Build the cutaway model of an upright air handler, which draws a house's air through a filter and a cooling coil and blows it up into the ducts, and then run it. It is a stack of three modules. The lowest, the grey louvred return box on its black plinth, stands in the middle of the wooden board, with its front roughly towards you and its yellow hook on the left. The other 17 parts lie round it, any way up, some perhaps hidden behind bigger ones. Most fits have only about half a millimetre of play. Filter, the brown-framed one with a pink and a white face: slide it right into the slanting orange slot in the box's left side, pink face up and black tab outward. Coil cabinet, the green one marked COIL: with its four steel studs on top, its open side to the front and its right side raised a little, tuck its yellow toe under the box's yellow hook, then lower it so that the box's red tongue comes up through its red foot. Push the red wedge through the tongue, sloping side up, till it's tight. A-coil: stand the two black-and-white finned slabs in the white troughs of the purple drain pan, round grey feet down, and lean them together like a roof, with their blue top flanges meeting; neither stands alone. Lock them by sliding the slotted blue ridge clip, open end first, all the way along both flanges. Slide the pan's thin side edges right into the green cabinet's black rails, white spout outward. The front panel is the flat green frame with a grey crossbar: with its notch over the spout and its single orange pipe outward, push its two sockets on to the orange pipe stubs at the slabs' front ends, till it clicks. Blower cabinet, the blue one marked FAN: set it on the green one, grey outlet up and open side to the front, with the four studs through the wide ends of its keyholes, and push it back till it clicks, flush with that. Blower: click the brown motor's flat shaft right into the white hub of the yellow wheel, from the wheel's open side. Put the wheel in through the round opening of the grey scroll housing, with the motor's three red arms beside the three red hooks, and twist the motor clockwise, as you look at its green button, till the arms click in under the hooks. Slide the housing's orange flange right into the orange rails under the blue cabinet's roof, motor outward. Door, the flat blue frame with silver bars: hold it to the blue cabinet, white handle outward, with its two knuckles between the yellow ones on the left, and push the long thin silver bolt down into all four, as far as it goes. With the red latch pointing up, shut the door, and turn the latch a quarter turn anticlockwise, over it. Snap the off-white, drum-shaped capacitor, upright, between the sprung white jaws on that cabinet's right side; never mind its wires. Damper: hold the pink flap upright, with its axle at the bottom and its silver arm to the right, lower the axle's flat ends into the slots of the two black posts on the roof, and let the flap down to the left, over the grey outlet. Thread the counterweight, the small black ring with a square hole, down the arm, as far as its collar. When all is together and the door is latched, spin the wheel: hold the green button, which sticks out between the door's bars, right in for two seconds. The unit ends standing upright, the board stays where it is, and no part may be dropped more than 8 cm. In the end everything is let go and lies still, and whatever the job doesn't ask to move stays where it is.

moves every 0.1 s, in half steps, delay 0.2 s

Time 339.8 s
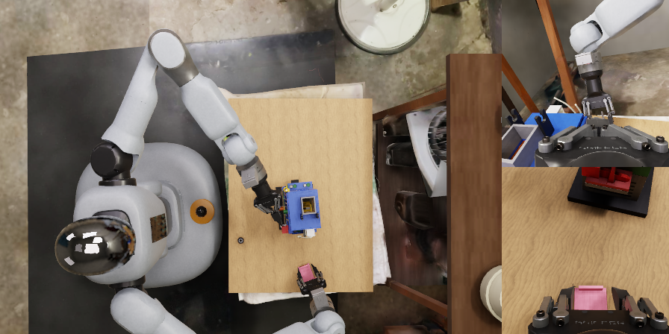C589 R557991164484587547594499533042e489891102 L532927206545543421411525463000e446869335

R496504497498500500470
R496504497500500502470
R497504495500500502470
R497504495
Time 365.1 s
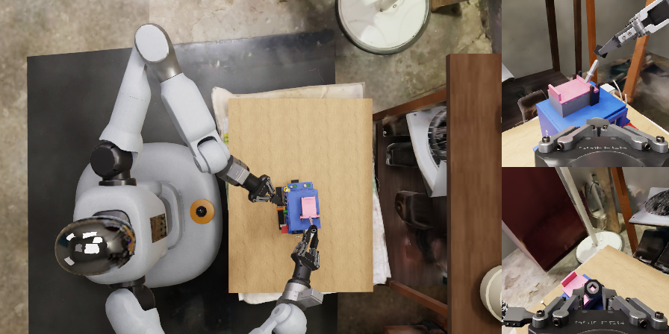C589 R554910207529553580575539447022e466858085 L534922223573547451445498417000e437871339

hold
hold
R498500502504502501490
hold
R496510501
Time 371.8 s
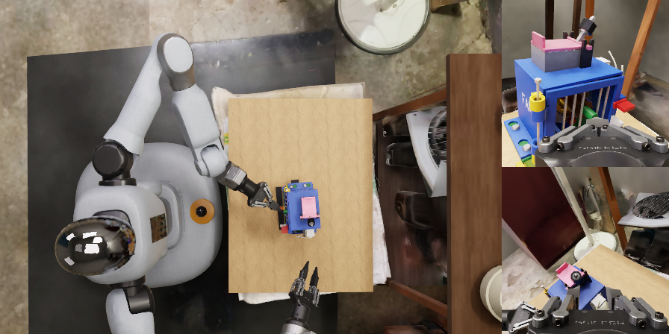C589 R551898181529552580575540447033e448844083 L534943216576535446446488417000e449880335

L512496504
L508496503
L506496503
L506496503
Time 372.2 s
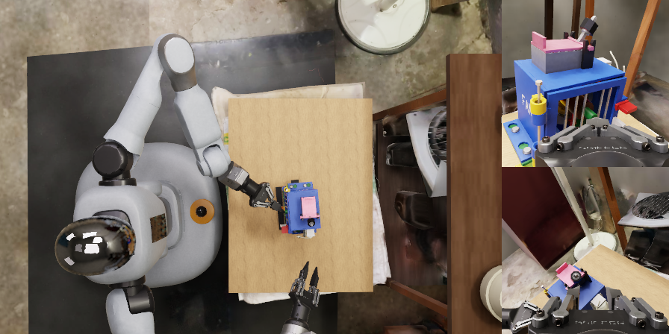C589 R551898181529552580575540447033e448844083 L536943216576536445446488417000e450880335

L506496503
L506498503
L504498503
hold
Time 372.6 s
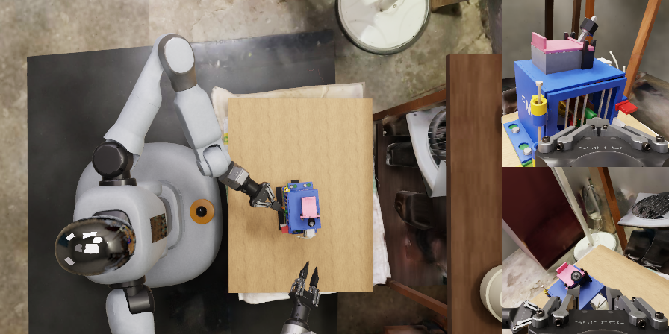C589 R551898181529552580575540447033e448844083 L536943216576536445446488417000e450880335

hold
hold
hold
hold
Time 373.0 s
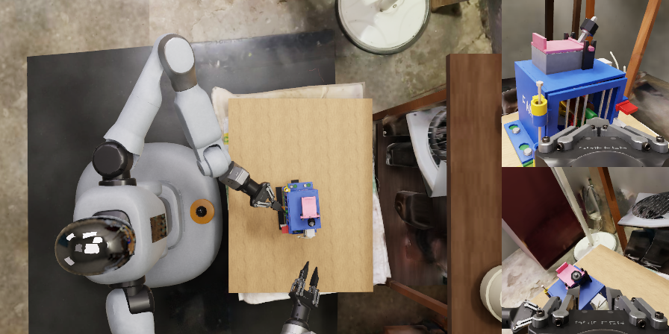C589 R551898181529552580575540447033e448844083 L536943216576536445446488417000e450880335

hold
hold
hold
hold
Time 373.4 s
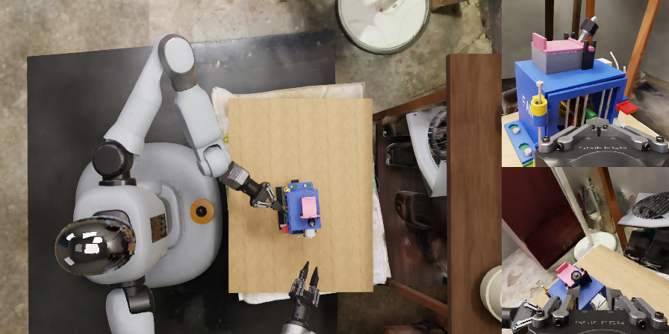C589 R551898181529552580575540447033e448844083 L536943216576536445446488417000e450880335

hold
hold
hold
hold
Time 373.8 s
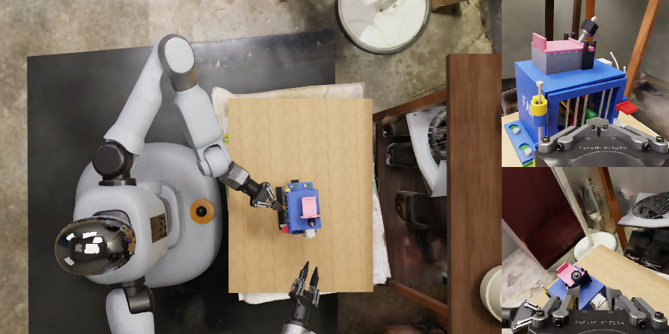C589 R551898181529552580575540447033e448844083 L536942216576536445446488417000e450880335

hold
hold
hold
hold
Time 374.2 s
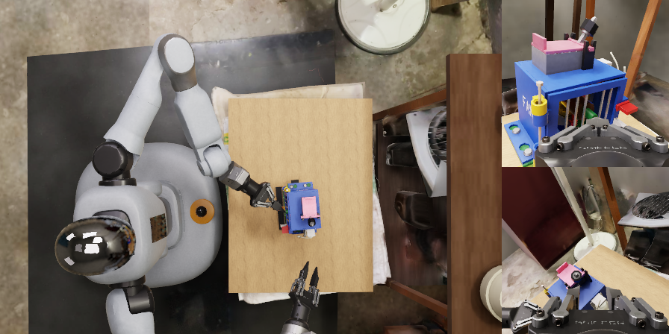C589 R551898181529552580575540447033e448844083 L536942216576536445446488417000e450880335

hold
hold
L480500499
L460500496
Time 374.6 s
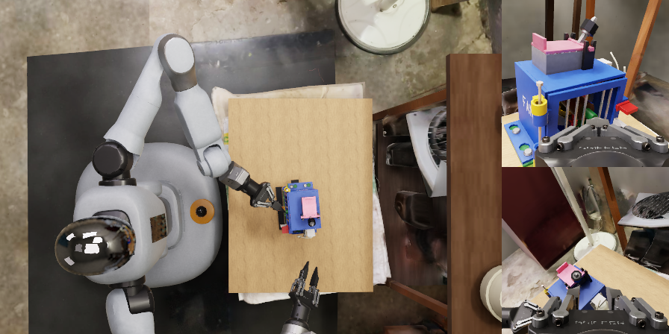C589 R551898181529552580575540447033e448844083 L536942216576536445446488417000e449880335

L434482498498502500531
L419464500498504502531
L411454499499504504524
L413450499500504502507
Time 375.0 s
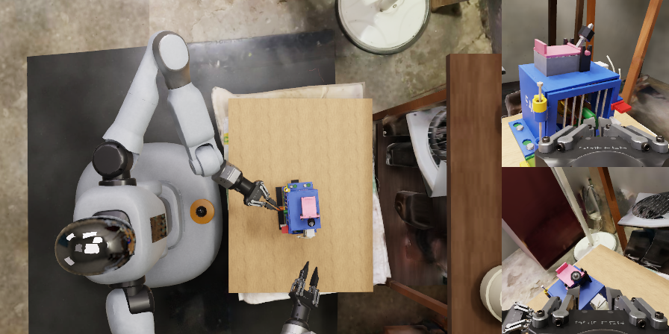C589 R551898181529552580575540447033e448844083 L530939218578534447447489416015e444880338

L440472493
L471496490
L487506490
L487506492
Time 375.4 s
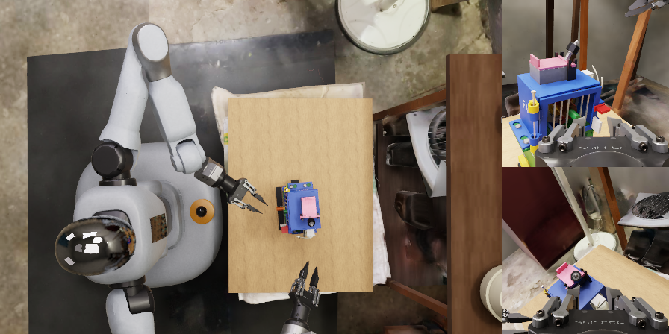C589 R551898181529552580575540447033e448844083 L518931219577534446447489416030e432879342

L487506492
L487506492
L487506490
L487508490
L491506493
L491506493
L491506493
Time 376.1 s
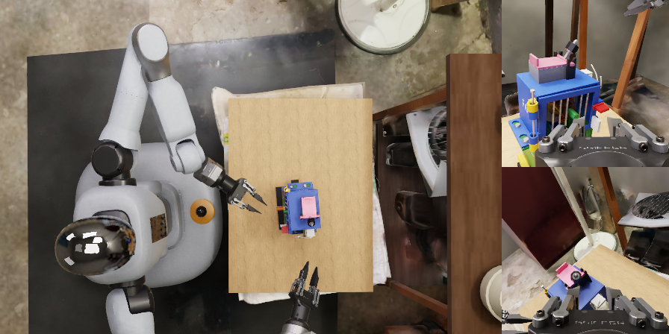C589 R551898181529552580575540447033e448844083 L518931219577534446447489416030e432879342

L493504493
L493504493
L491504493
L493504493
L493504493
L493504493
L493504493
L493504493
L493504495
L494504497
L496502497
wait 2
